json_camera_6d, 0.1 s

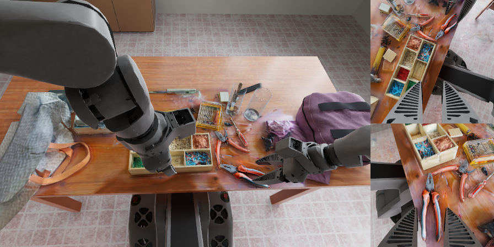R 260 170 705, -48 36 80, 35 -76 55, 64. L -46 108 547, 13 45 89, 41 79 -46, 49. Camera 742, 3 -52 -85
{"right": {"position": [0.260, 0.170, 0.705], "rotation": [-0.808, -0.542, -0.233, 0.349, -0.758, 0.551], "gripper": 0.064}, "left": {"position": [-0.046, 0.108, 0.547], "rotation": [0.904, -0.420, 0.078, 0.407, 0.791, -0.457], "gripper": 0.049}}

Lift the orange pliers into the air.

{"right": {"position": [0.258, 0.173, 0.708], "rotation": [-0.810, -0.535, -0.241, 0.342, -0.764, 0.547], "gripper": 0.066}, "left": {"position": [-0.047, 0.108, 0.547], "rotation": [0.905, -0.419, 0.077, 0.406, 0.792, -0.456], "gripper": 0.050}}
